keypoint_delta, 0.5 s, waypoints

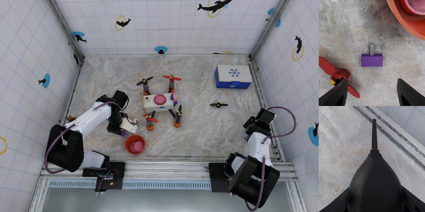R 476 881 379, 45 76 47, 72 0 -69, 48. L -217 884 367, 0 100 -1, -26 -1 -96, 55. Camera 950, -2 87 49, 100 2 0

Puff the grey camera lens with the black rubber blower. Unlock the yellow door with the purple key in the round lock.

R502523502543493471480492529 L500500500499500495501500504
